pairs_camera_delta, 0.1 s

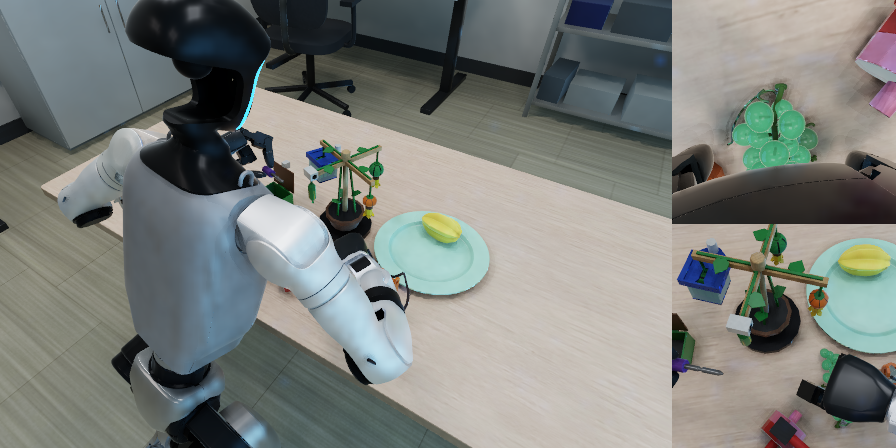R 18 119 859, 0 73 68, -66 -51 55, 95, tips -40 25 131, -44 135 125, -59 42 53. L -140 -109 865, 79 60 12, 60 -80 5, 13, tips 23 74 116, 24 95 119, 54 44 49. Camera 694, 0 -73 -68

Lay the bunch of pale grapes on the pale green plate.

R: position x=-2 y=+1 z=+1 rotation rx=-0.2 ry=-0.1 rz=+0.1 | L: grip=-13 thumb thumb_x=+0 thumb_y=-1 thumb_z=+0 index index_x=+0 index_y=+0 index_z=+0
